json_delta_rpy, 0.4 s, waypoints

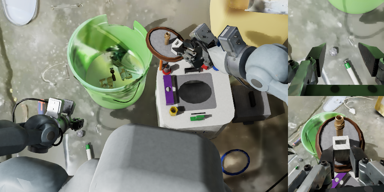R 452 -8 558, 39 66 -65, 86 -51 -1, 22. L 293 310 183, 39 -8 -92, -8 -100 5, 50. Camera -5 9 1450, 32 5 -95, 16 -99 0

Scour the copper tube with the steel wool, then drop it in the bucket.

{"right": {"position": {"x": -0.2, "y": 0.0, "z": -0.1}, "rotation": {"roll": 0.0, "pitch": 0.0, "yaw": 0.1}, "grip": 0.00}, "left": {"position": {"x": -26.4, "y": 12.3, "z": -103.5}, "rotation": {"roll": 4.4, "pitch": 12.9, "yaw": 3.6}}}
